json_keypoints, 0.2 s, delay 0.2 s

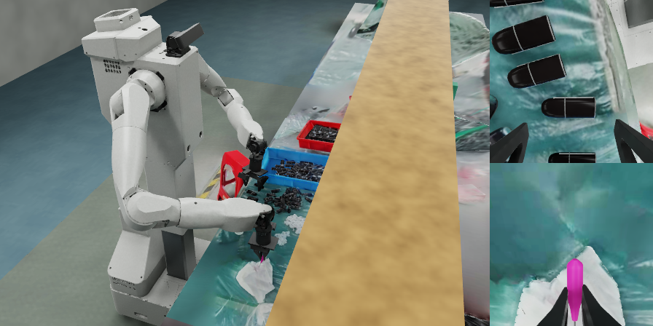R 542 -288 35, 0 0 -100, 100 -1 0, 11. L 361 120 39, -5 -17 -99, -96 29 0, 72. Camera 884 -1455 1307, -28 78 -56, 94 34 0
{"right": {"points": [541.6, -288.6, 155.1, 526.4, -288.1, 35.0, 557.6, -288.5, 35.1]}, "left": {"points": [367.2, 139.9, 156.7, 317.2, 133.4, 38.5, 405.5, 106.7, 38.6]}}

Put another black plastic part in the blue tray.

{"right": {"points": [539.5, -287.5, 155.6, 530.5, -287.2, 35.5, 550.5, -287.4, 35.7]}, "left": {"points": [364.9, 132.2, 133.7, 314.3, 126.2, 15.5, 403.5, 98.2, 15.6]}}
